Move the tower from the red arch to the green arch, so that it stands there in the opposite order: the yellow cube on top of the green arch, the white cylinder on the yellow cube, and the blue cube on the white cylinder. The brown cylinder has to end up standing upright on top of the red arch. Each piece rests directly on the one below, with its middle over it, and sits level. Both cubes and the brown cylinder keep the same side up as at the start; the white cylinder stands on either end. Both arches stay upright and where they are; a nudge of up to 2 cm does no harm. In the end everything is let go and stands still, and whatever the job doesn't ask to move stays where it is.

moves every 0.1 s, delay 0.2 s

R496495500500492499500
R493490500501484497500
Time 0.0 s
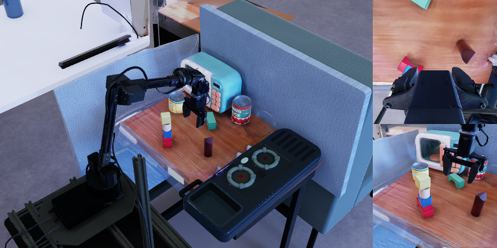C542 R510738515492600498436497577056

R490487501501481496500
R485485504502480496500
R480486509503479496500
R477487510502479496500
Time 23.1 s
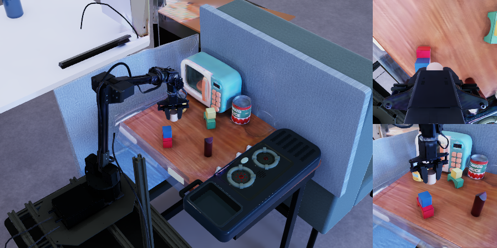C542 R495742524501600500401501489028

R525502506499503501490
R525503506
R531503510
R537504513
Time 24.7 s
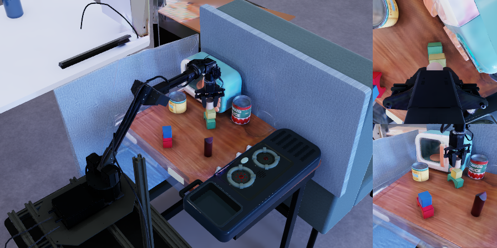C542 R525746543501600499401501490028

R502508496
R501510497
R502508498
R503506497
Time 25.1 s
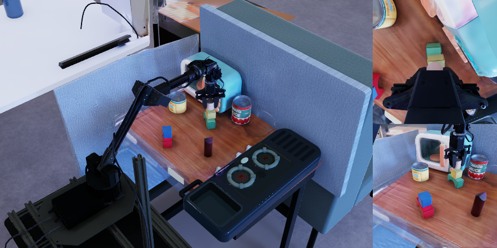C542 R525747543501600499401501490028

R503504497
R503505497
R504503498
R503503498
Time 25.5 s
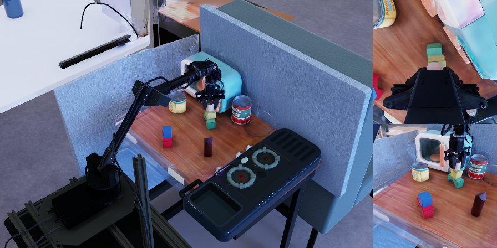C542 R525748543501600499401501490028

R503503497
R502503498
R503502498
R502501498
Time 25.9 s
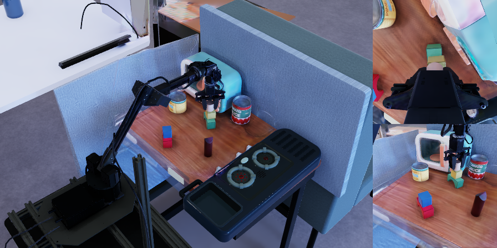C542 R525748543501600499401501490028

R501500498
hold
hold
hold
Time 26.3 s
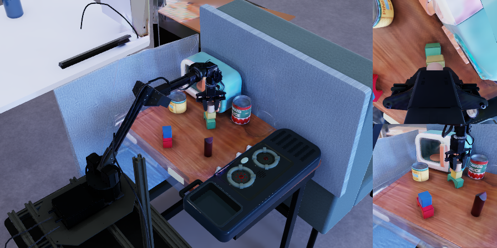C542 R525749543501600499400501490028

R500501500500499500490
R500502499500498500490
R500502499
hold
R500501499500499500529
R500501499500499500529
R500500499500499500524
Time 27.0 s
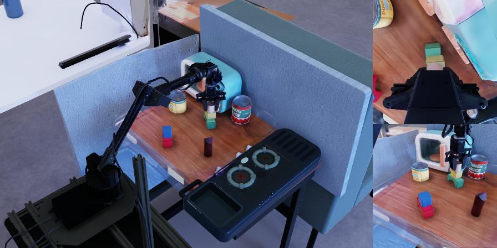C542 R525749543501600500400501490030

R500500501500499500506
hold
hold
hold
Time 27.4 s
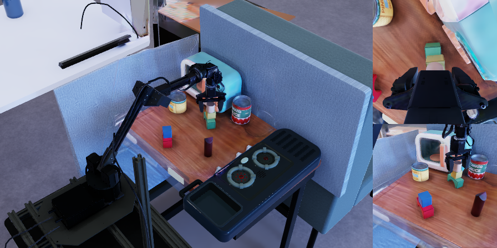C542 R525750542501600499401501490056

R501481501
R502463501
R486459499
R469463497501501499500
R462474491
R462485489501500499500
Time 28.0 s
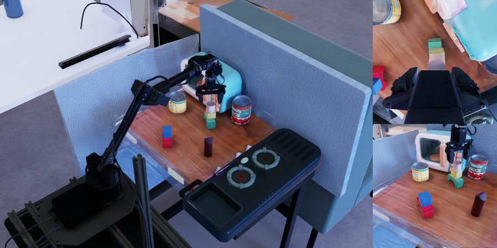C542 R524740541500600498400499491056

R461492490
R460497492
R459500492501497499500
R460502491
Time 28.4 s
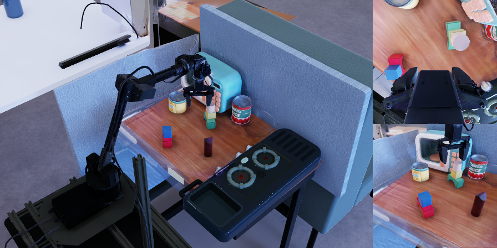C542 R513735532499600498400499496056

R461505490501498499500
R462507491
R466507492
R471509496500497499500
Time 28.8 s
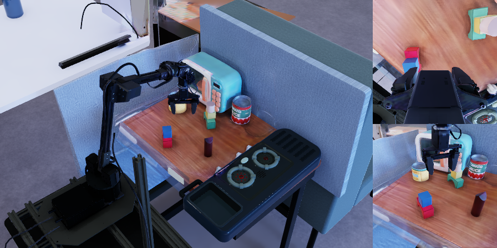C542 R501738525499600499400499498056

R477509498
R479509499500497500500
R482507500
R487507502500497499500
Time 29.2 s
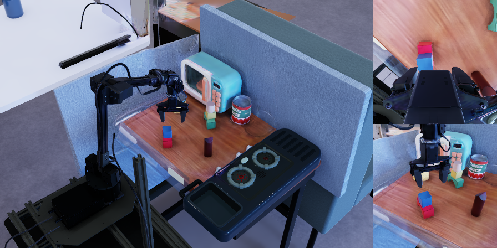C542 R493743520499600499400499499056

R490507504500497499500
R491506504500497499500
R491507503500496500500
R492507504500496500500
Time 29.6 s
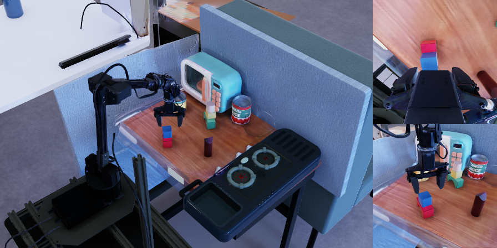C542 R491746519499600500400499500056

R493507503500497499500
R493505504500497499500
R493502504499497500500
R493501505499496500500
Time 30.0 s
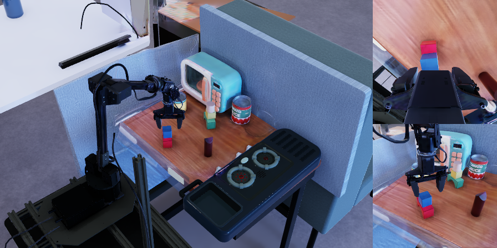C542 R491747518500600501400500500056

R493500505499496500500
R493500505499497500500
R493500505500496500500
R494501504500497500500
R496500502
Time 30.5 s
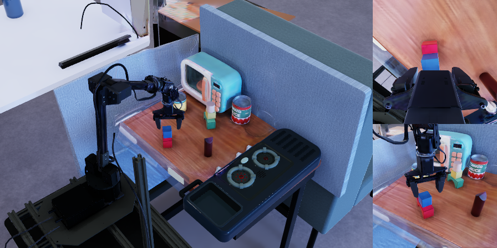C542 R490748519500600501400500499056

R498500501
hold
hold
hold
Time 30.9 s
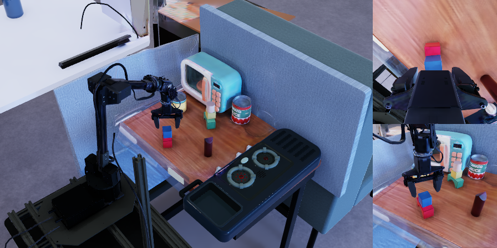C542 R489748520500600501400500498056

R500508499
R500515499500499500500
R500519498
R501517498
R501513499
R502509498
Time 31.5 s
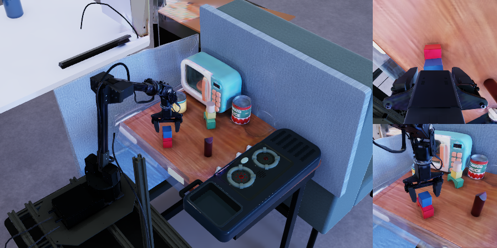C542 R489753519500600501400500497056

R501505498500500500460
R501502499500500500460
R502500499500500500460
R502501499500500500472
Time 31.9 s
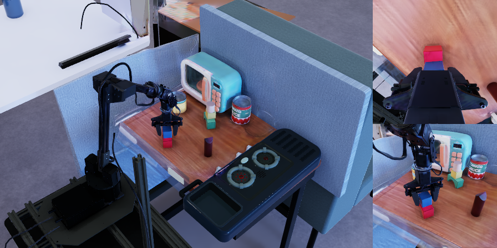C542 R488756519500600500400500497036

R502501500500500499472
R502500500500500499472
R504489502
R507478505
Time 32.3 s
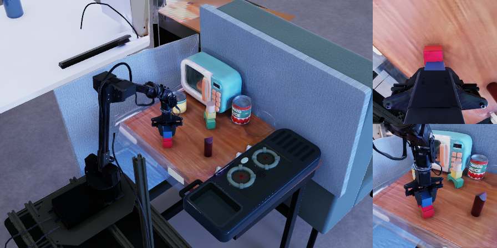C542 R489756519500600500400500497029

R504480502
R502486499
R501492497
R501495498
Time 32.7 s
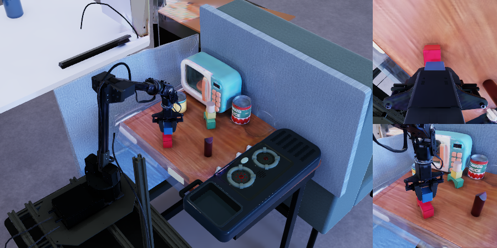C542 R489752520500600499400500496029

R501497498
R501498498
R501497498
R502497499
R501498498
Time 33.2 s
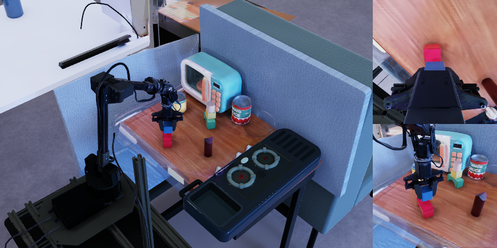C542 R489751520500600499400500496029

hold
hold
hold
hold
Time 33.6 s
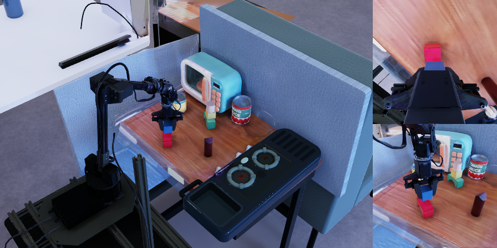C542 R489750519500600499400500496029

R513495506
R526490512500499501490
R521494510
R523496507
R528489510
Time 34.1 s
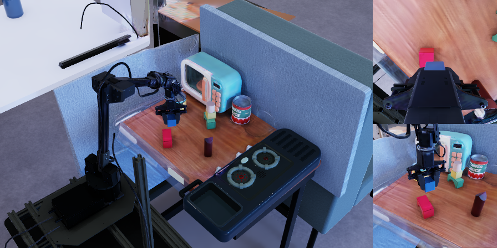C542 R493746524501600500400501492029

R534486514501503500490
R525492508500503500490
R525494508
R530492511
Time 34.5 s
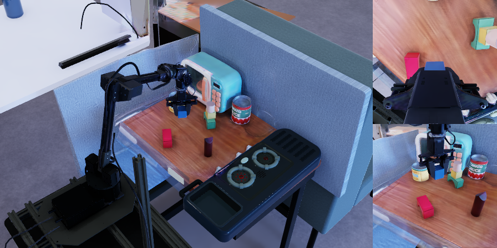C542 R502742529501600500400501492029

R536490514
R527496507500503501490
R527499507
R530498509
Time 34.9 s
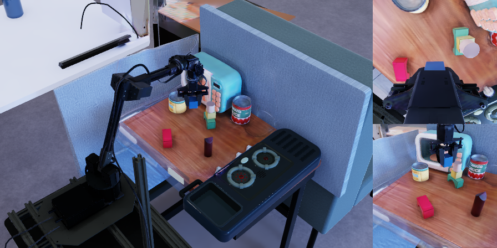C542 R511737535501600499400501492029

R529499510501503500490
R525502507
R516503502
R513508499
